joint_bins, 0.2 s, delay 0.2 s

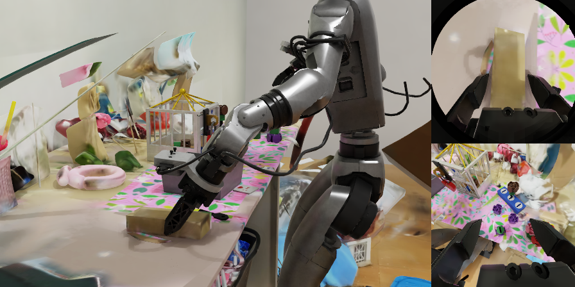R joints 14 -14 -55 -38 -3 45 80, 162 -279 161, 75 29 -60, 35 -94 -2, 82. L joints -14 52 23 46 -7 27 -43, 225 417 19, 55 1 -83, 4 -100 1, 69. Camera -66 1226 368, 26 -94 -24, -96 -26 0

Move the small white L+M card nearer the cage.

128 128 128 128 128 128 128 255 162 122 147 65 117 160 132 219
